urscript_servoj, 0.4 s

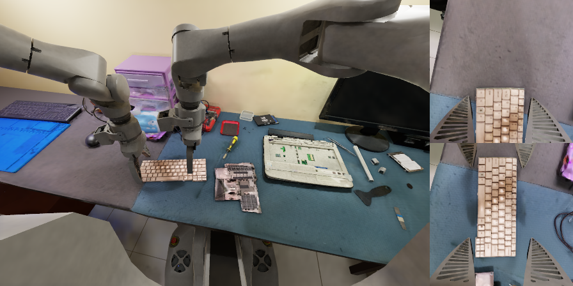R joints 22 -1 -101 -83 57 -70 35, 300 117 63, 1 9 -100, 100 4 1, 114. L joints -52 53 152 -115 137 -39 38, 285 303 23, 0 2 -100, 100 3 0, 115. Base. Head 0 44. Camera -119 24 571, 70 0 -72, 0 -100 -1
servoj([0.3857, -0.0220, -1.7668, -1.4439, 0.9941, -1.2266, 0.6157]) # right
rq_move(12) # right
servoj([-0.9143, 0.9218, 2.6480, -2.0151, 2.3985, -0.6738, 0.6610]) # left
rq_move(10) # left
set_base([0.000, 0.000, 0.0000])
set_head([0.0000, 0.7727])

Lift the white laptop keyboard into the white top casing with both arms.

servoj([0.4024, 0.0177, -1.8103, -1.4004, 1.0970, -1.1894, 0.5522]) # right
rq_move(10) # right
servoj([-0.9473, 0.9900, 2.6873, -2.0001, 2.4390, -0.5824, 0.6903]) # left
rq_move(7) # left
set_base([0.000, 0.000, -0.0007])
set_head([0.0000, 0.7705])
